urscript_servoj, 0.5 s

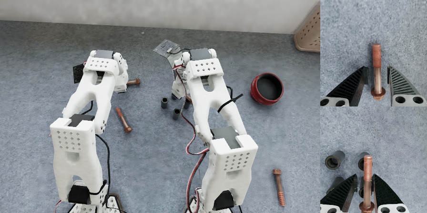R joints -13 30 -29 80 -51, 269 -68 54, 14 2 -99, 74 -67 9, 9. L joints 1 41 -32 66 18, 305 96 25, 25 -2 -97, 95 19 24, 19. Camera 42 -2 451, 41 -1 -91, 3 -100 2
servoj([-0.2210, 0.5300, -0.5030, 1.3967, -0.8856]) # right
rq_move(236) # right
servoj([0.0232, 0.7183, -0.5534, 1.1546, 0.3076]) # left
rq_move(212) # left

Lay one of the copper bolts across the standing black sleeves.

servoj([-0.2226, 0.5199, -0.4455, 1.3565, -0.8963]) # right
rq_move(202) # right
servoj([0.0202, 0.8135, -0.6438, 1.1540, 0.3120]) # left
rq_move(255) # left
